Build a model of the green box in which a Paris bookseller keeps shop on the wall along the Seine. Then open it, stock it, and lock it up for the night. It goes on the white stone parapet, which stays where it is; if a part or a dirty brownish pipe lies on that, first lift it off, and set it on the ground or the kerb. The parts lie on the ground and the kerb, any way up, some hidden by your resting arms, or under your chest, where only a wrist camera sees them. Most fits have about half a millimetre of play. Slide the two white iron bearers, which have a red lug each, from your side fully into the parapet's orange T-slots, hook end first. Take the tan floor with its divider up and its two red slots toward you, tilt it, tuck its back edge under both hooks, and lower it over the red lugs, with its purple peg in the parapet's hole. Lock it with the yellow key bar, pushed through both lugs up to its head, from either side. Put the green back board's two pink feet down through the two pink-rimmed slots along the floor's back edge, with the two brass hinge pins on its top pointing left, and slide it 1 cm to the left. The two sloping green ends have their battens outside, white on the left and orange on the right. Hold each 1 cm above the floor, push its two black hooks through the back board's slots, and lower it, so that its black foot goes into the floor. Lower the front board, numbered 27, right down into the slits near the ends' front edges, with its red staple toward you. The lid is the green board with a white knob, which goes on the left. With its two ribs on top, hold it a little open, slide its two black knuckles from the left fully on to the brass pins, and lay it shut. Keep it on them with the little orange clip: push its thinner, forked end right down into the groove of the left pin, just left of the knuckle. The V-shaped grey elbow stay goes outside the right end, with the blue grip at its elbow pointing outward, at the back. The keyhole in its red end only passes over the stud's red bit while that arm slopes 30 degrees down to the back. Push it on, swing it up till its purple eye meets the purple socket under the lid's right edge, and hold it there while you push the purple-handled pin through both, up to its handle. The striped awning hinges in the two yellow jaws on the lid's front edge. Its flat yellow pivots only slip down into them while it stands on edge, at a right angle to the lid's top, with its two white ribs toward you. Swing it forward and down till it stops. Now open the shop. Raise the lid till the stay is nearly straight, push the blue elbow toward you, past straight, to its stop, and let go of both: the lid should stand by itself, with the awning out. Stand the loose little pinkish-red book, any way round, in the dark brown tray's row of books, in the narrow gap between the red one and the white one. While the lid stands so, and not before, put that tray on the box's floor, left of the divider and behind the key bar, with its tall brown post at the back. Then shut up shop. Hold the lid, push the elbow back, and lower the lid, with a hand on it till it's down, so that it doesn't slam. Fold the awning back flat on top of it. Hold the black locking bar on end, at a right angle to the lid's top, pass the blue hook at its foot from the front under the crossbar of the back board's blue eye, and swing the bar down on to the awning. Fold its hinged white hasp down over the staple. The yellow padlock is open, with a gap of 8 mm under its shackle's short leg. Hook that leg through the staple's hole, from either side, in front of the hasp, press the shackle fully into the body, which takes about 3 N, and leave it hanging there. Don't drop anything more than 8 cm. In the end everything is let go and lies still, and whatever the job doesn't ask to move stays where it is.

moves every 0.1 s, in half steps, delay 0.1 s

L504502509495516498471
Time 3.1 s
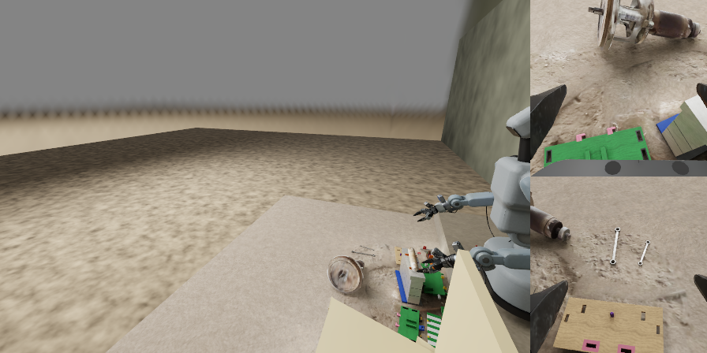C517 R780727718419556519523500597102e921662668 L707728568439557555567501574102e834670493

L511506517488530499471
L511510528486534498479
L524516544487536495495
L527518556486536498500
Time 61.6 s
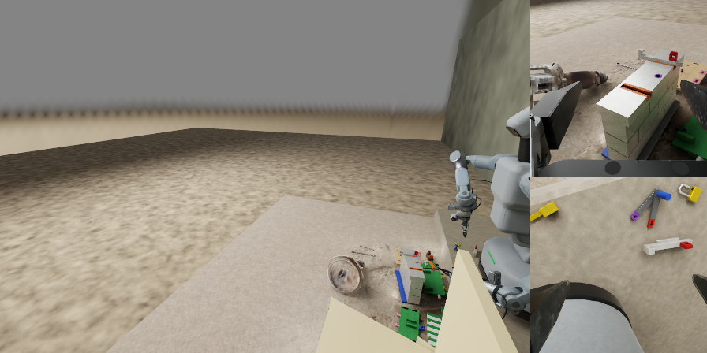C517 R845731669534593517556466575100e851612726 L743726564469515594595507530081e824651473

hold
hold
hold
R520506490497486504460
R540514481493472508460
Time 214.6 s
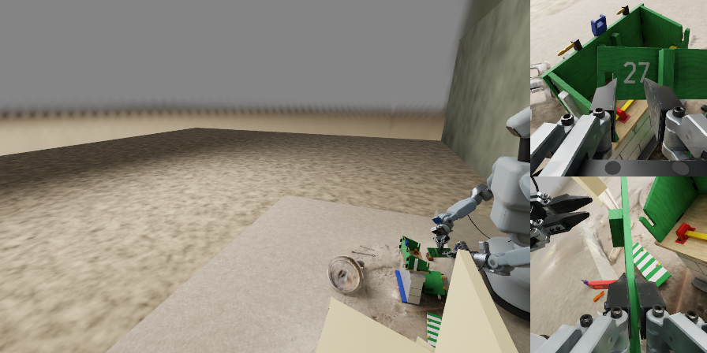C517 R768734617446533423450562561006e885666696 L752723597457533584590521538023e793637468

L445498478512508497500
L421498465509508500500
L451502477504504500500
L458502465506504499500
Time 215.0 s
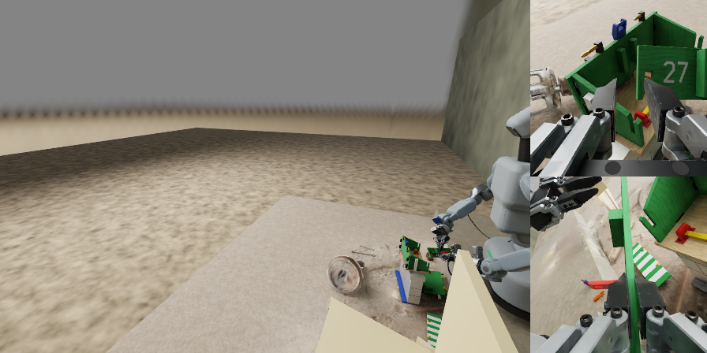C517 R768734617446533423450562561006e885666696 L742723593462528588592516534023e789635469

L464502453512506497500
L446510435509506500500
L465508459
L488510452504500500500
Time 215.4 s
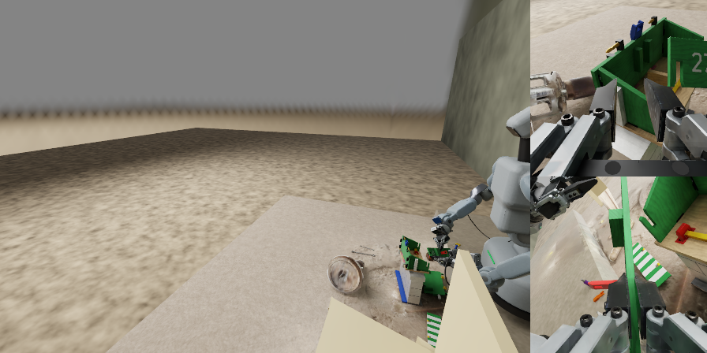C517 R768734617446533423450562561006e885666696 L733723584466522591594513532023e790636469

L510508442510504497500e543514492
L513522422506504495500e605546491
L498512445
L505508446503494501500
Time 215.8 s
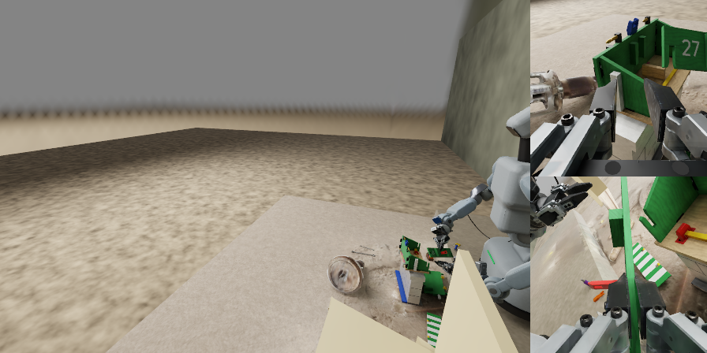C517 R768734617446533423450562561006e885666696 L737725575470518594595509529023e799640468

L532504451504500500500e597534506
L546514440504498498500
L520508455
R483492506509490505494 L501502479e547524515
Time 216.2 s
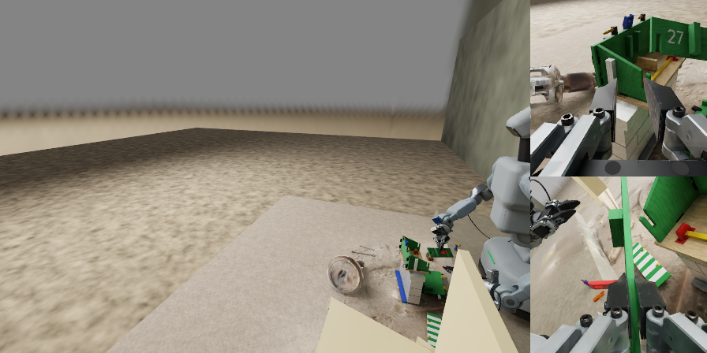C517 R768734617446533423450562561006e885666696 L743726565470515594595507529023e816646469

R466484512520480510494 L496498497e540528518
R456476515523476515494 L496498497
R465476506523476515494 L496498497
R477482502522476514494 Le529524519
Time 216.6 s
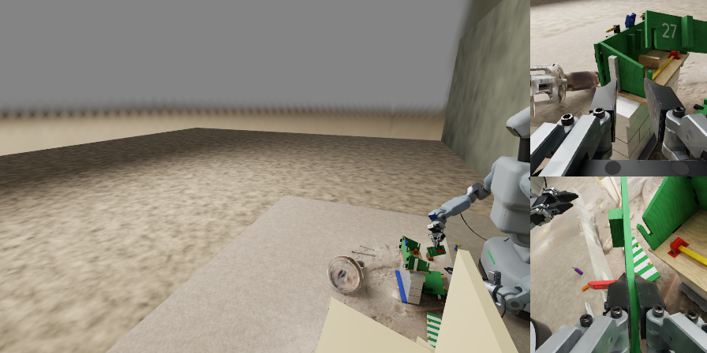C517 R763732620454540421438549561006e878665699 L743726564469515594595508530023e823650472

R482480500522476514494 Le539530525
R486480498522476514494 L494496496
R488480497522476514494 L494496496
R488482497522476514494 Le523522520
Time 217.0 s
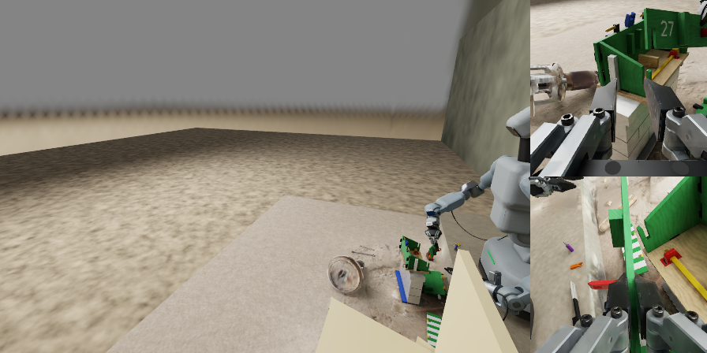C517 R760730620463550421424532556006e869663703 L743726564469515594595508530023e828653475

R488482499522476514494 Le531528527
R485482501524476513494 L493496499
R482484504524476513494 L492496497
R475484508522476514494 Le517520521
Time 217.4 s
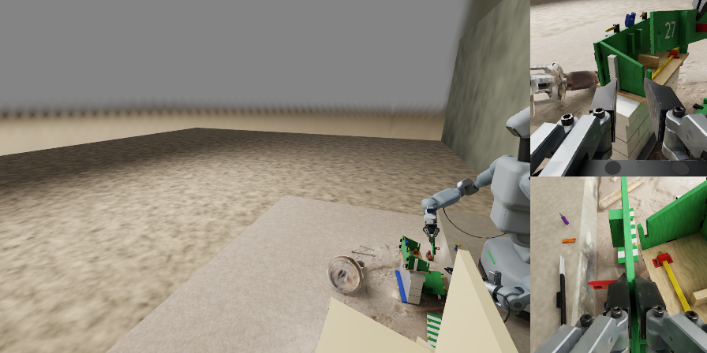C517 R757727621472560426413516546006e861659706 L743726564469515594595508530023e831657478

R469486513522476514494 Le522524527
R466494517519480511494 L495498498
R469500515512486507494 L496498497
R476506514509492505494
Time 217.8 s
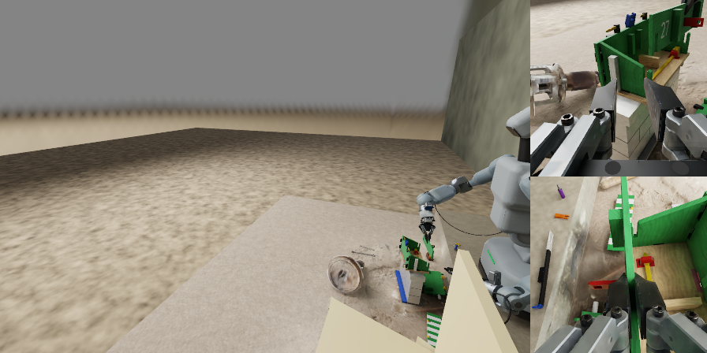C517 R752726624477568431406502533006e852657708 L743726564469515594595508530023e834660482

R486504509505496502494 Le516520523
R493508504 Le521524530
R494512501 L495496498
R495514503 L495496498
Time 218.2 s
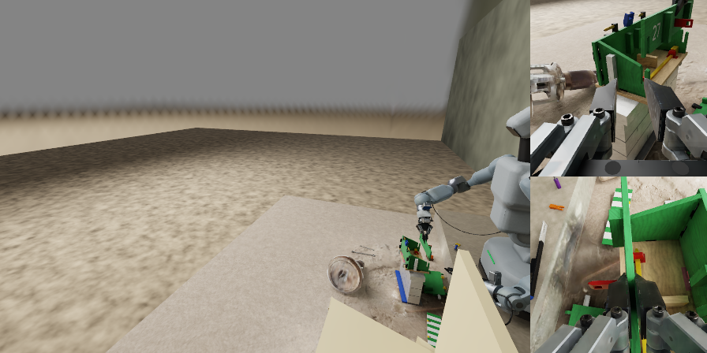C517 R749727625478570432405500530006e848656707 L743727564469515594595507530023e837662485

R495514503
R495516503 Le511518522
R496512502 Le513522527
R500508500 L496496500
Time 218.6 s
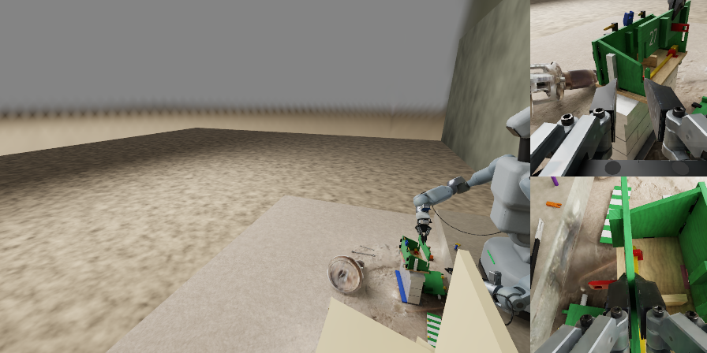C517 R748729626478570432405500530006e847657706 L743727564469515594595507530023e838663487

R500502500e504508494 L495496498
R502502499
hold
hold
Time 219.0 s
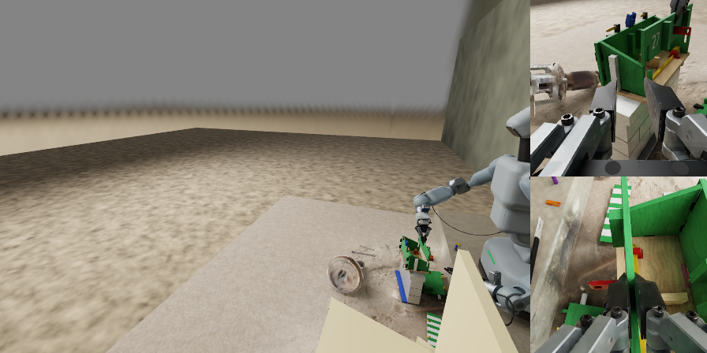C517 R748730626478570432405500530006e847658706 L743726564469515594595508530023e839665488

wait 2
R500504500
R499508498
R499510498
R501510497
R502512499
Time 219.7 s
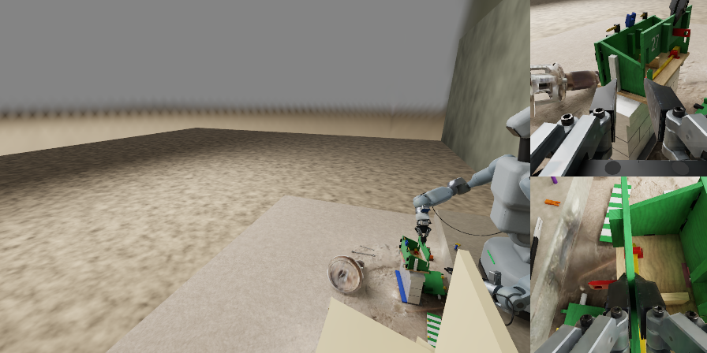C517 R748731626478570432405500531006e847658705 L743726564469515594595508530023e839665488

R502512499
R500512500
R502512499
R502514499
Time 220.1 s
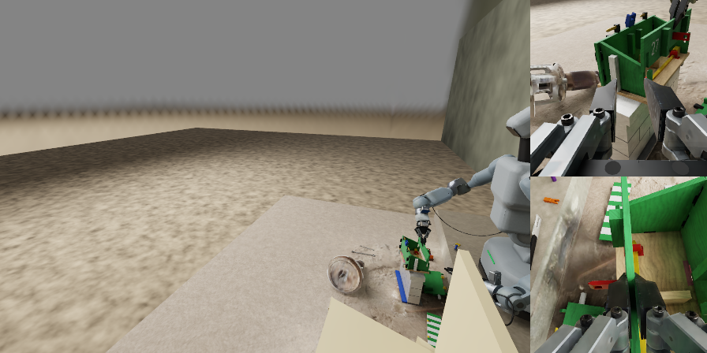C517 R748733626478570432405500530006e847659705 L743726564469515594595508530023e839665488

R502516499
R499514498
R502514499
R502516499
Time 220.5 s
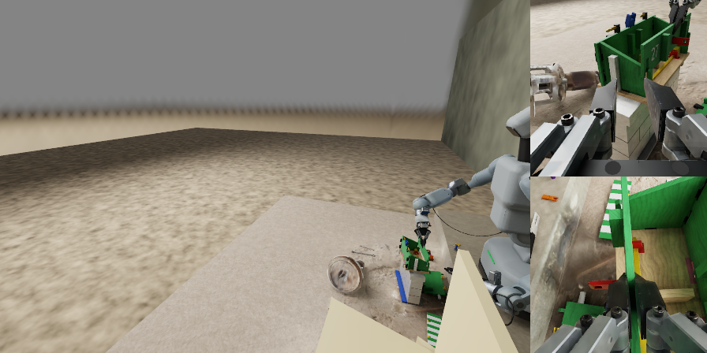C517 R748736625478570432405500530006e847660704 L743726564469515594595508530023e839665488

R502516499
R500514500
R500516500
R502514499
